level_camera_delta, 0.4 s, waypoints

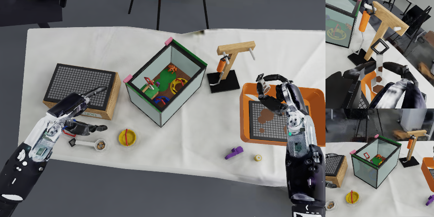R 281 630 332, -50 38 78, 65 -42 63, 9, tips 20 7 147, 12 44 143, 0 30 93, -13 21 91, -33 33 92. L -165 645 262, 90 38 23, 4 -59 81, 94, tips 17 -30 146, 27 88 135, 28 31 78, 40 30 74, 52 31 72. Camera 770, 0 93 37, 100 0 0

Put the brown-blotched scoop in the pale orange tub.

R527514482496465463491t500500500
